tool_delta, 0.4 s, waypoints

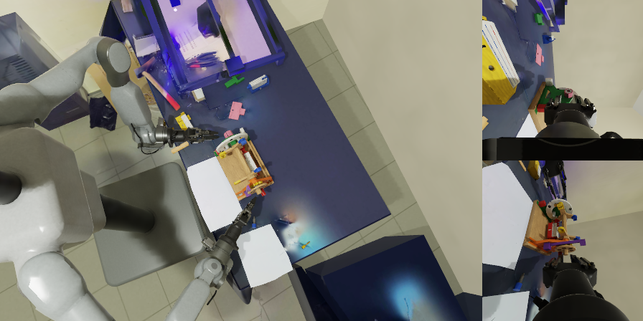R 50 1199 155, 51 21 83, 23 -97 10, 26. L -98 1216 419, 100 -1 2, -1 -100 1, 47. Camera 1344, 0 97 25, 100 0 0

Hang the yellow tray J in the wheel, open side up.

R500500500500500500499 L535481450545493467519
